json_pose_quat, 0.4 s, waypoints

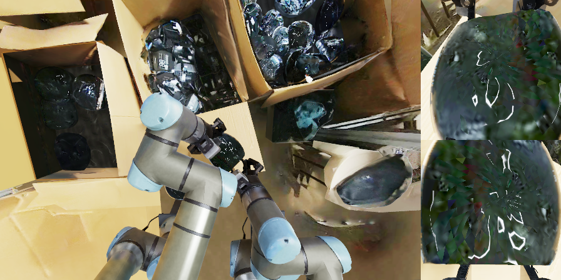R 359 -52 493, 28 11 -95, 68 -72 12, 45. L 446 28 492, -33 -38 -86, -68 73 -7, 61. Camera 530 49 1089, -13 -1 -99, -3 -100 1
{"right": {"position": [0.359, -0.052, 0.493], "rotation": [0.003, 0.915, 0.372, 0.153], "gripper": 0.045}, "left": {"position": [0.446, 0.028, 0.492], "rotation": [0.228, 0.346, -0.902, 0.124], "gripper": 0.061}}

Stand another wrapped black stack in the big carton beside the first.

{"right": {"position": [0.364, -0.048, 0.497], "rotation": [-0.002, 0.909, 0.386, 0.159]}, "left": {"position": [0.445, 0.032, 0.494], "rotation": [0.228, 0.358, -0.896, 0.132], "gripper": 0.060}}
